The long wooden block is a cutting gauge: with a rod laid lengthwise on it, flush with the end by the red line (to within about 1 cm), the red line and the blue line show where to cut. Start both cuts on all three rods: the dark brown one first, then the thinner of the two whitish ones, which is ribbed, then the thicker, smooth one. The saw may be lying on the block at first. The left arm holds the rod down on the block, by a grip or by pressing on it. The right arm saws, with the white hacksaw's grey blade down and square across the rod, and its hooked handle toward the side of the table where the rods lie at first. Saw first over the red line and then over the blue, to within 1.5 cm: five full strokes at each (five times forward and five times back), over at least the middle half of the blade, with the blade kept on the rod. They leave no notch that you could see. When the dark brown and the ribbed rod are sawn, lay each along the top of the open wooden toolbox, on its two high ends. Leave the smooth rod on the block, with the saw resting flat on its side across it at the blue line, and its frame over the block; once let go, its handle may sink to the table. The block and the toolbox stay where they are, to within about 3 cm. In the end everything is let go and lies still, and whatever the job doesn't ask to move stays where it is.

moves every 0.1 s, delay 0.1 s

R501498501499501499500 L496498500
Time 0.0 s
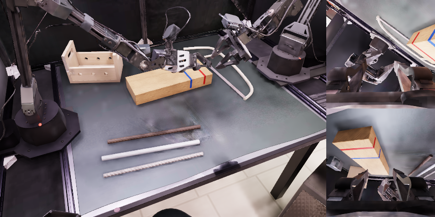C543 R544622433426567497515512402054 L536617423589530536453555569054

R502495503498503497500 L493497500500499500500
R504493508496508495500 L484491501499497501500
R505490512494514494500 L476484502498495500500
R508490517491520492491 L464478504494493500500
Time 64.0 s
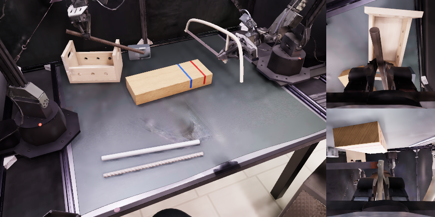C543 R550624445407523473526492404002 L426610460513599500494501600010

L454512528501504500490
L464515521502501500492
L480514514502500499493
L490513509502500499494
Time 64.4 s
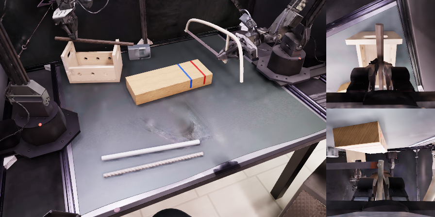C543 R550624445407523473526492404002 L413616466513599499499501600003

L498512504
L501511501
L501511500
L501513500
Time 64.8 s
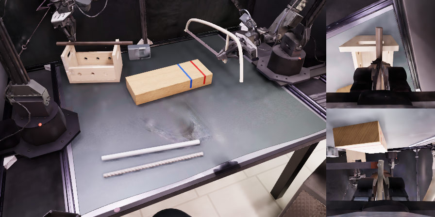C543 R549624445406523473526492404002 L411619468512599501499499600000

L501512500
L501512500
L501512500
L502512500
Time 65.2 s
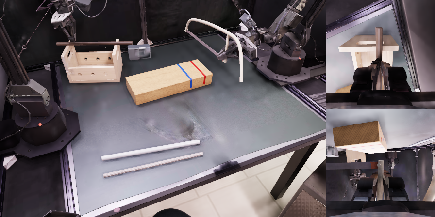C543 R549624445406523473526492404002 L411619468513599502499498600000

L501512500
L501512500
L501512500
L501512500
L501511500
L501512500
L502512500
L501512500
L501512500
L501503500
L501494500
L502491499
L502487499
L506476493
L510467486
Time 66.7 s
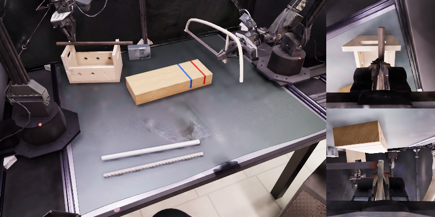C543 R549624445406523473526492404002 L411618466513599498499502600000

L519461469
L528462455
L536470438502500499500
L539477430
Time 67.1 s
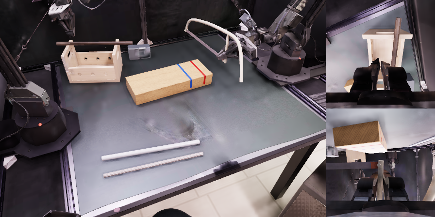C543 R549624445406523473526492404002 L417607455513599500497500600000

L540486424501499499514
L539492424500498499505
L539498424500498499500
L538503424500498500500
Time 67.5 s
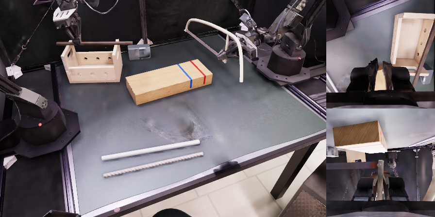C543 R549624445406523473526492404002 L433603425513599502492500600001

L538507424500498500512
L537511424500498500512
L536515425500499500516
L536517426500499500510
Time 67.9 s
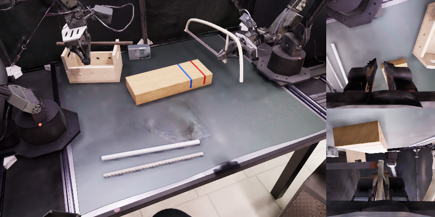C543 R549624445406523473526492404002 L445605402514599502486500599014

L535521427500498500514
L535525428500498500509
L534530430500498501510
L534534431500497501506
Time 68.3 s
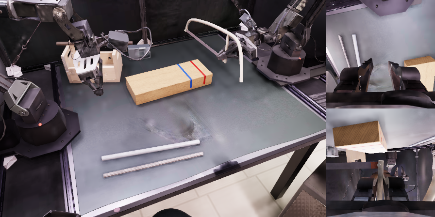C543 R549624445406523473526492404002 L460614373514599502480501598031

L532539434500497501500
L532541437501498500500
L529540446
L527538454
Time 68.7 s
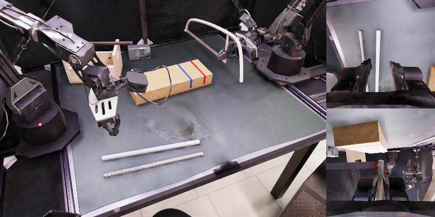C543 R549624445406523473526492404002 L469628354511599503475500597034

L520534467
L516530475
L511520484
L508513491
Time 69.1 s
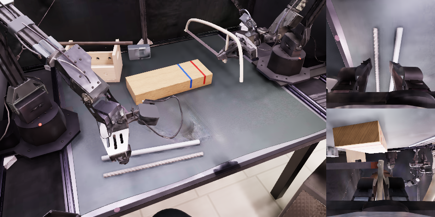C543 R549624445406523473526492404002 L475642343512599504476499597034

L505505495
L503501497
L502499498
L501499498
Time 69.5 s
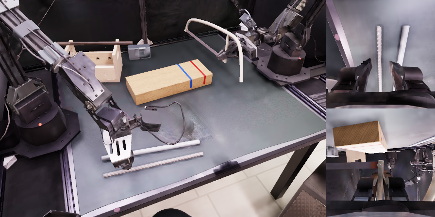C543 R549624445406523473526492404002 L476643342513599503476500597034

L501499498
L501498498
L502498499
L501498498
L501499499
L502498498
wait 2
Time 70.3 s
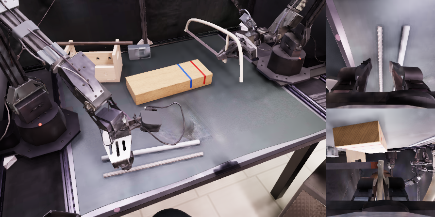C543 R549624445406523473526492404002 L476643342513599503476500597034

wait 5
L500503500
L499505500
L500510501
L499515501500499500500
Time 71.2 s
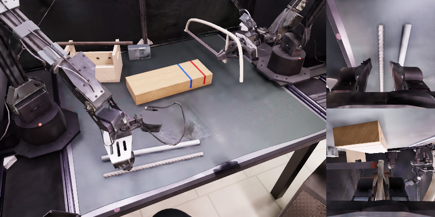C543 R549624445406523473526492404002 L477644341514599503476501597034

L497519502
L496520503
L495518503
L494517503
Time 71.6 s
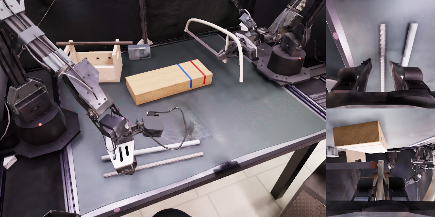C543 R549624445406523473526492404002 L478648341515599502475501597034

L494515503
L495513503
L495509503
L494508503
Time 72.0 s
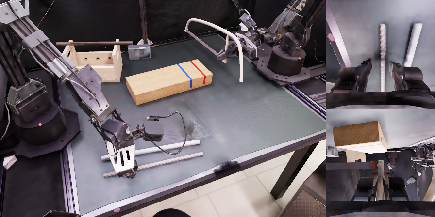C543 R549624445406523473526492404002 L478652341515599502475501597034

L494506503
L494505503
L494504504
L494504503
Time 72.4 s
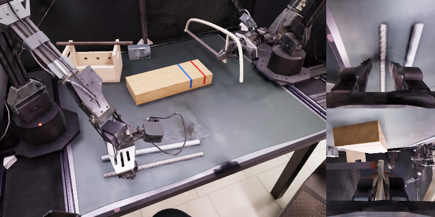C543 R549624445406523473526492404002 L477653341514599503475501597034

L495503503501500502466
L498502502500500501466
L499501501500500501479
L499501500500500501493
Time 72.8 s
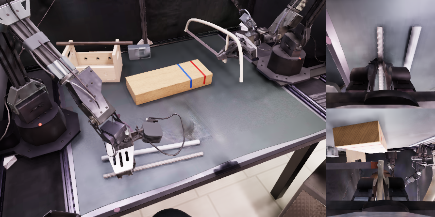C543 R549624445406523473526492404002 L477653341514599503475500597008

L499501501500500500493
L499501500500500500493
L499501501
hold
hold
L499501501
L499501501
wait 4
L500496500
L500491501
L500478503
L502467504499500500494
L506457518
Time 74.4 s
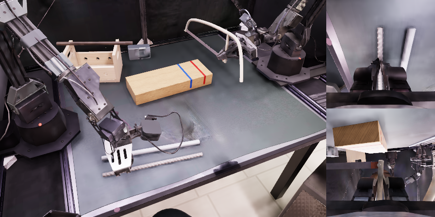C543 R549624445406523473526492404002 L475649342512599504476499597000

L512450531
L500500500500500500500
L500500500
L498500496500503500500
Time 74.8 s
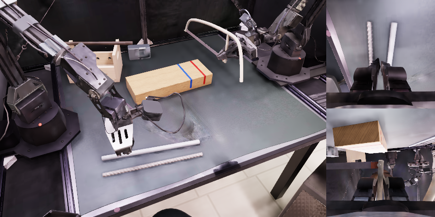C543 R549624445406523473526492404002 L475642347511599504476499597000

L501493504
L503495503
L503496502
L503497502
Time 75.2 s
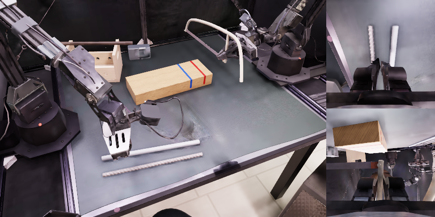C543 R549624445406523473526492404002 L474642347511599504478499598000

L503497501
L502497501
L502497501
L502498500
